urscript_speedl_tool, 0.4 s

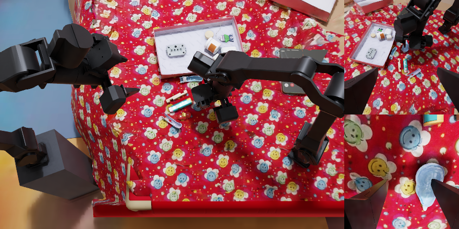R 124 905 391, -3 100 7, -26 -8 96, 61. L -116 649 348, 70 66 28, 38 -2 -93, 86. Camera 934, -2 94 35, 100 2 0

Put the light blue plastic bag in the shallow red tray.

speedl(in_tool([-0.002, 0.032, -0.026, 0.05, -0.01, -0.04]), a=5) # right
rq_move(75) # right
speedl(in_tool([0.000, 0.000, 0.000, 0.00, 0.00, 0.00]), a=5) # left
rq_move(0) # left
